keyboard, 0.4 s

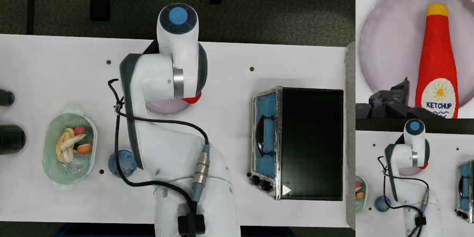R 12 794 186, 0 100 -1, 62 1 78, 82. Camera 935, 3 100 4, 100 -3 0

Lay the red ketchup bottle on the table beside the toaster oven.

> a2 f44 w1 q1
